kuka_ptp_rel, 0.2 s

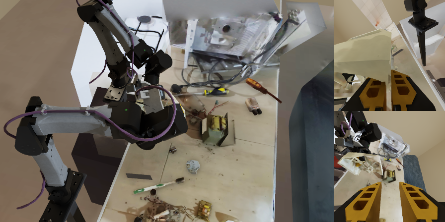R joints 12 90 91 -54 -59 -82, 321 -63 334, 12 90 -41, 85 12 51, 31. L joints -22 66 27 0 54 68, 207 53 161, 13 -92 -36, -83 10 -55, 5. Camera 452 -639 1040, -15 62 -77, 97 25 1

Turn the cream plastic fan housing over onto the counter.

R: PTP_REL {A1 1.07, A2 2.56, A3 2.42, A4 -2.20, A5 -1.33, A6 -4.68}
R: GRIP(29.7)
L: PTP_REL {A1 0.28, A2 2.01, A3 -0.93, A4 7.26, A5 2.62, A6 -1.25}
L: GRIP(0.0)
